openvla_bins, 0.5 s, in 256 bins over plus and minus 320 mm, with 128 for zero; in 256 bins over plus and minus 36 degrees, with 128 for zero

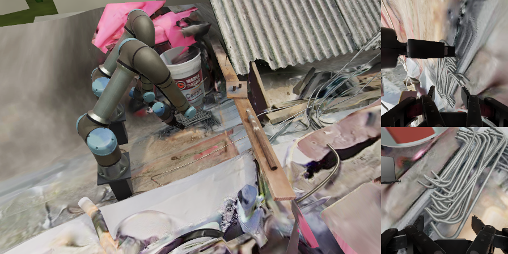R -88 1 1531, 34 37 87, 82 34 -46, 87. L -133 -110 1548, 89 45 13, -21 13 97, 52. Camera 1032, 0 -70 -72

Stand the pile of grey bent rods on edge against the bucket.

129 129 130 128 128 128 255 128 128 128 128 128 128 153
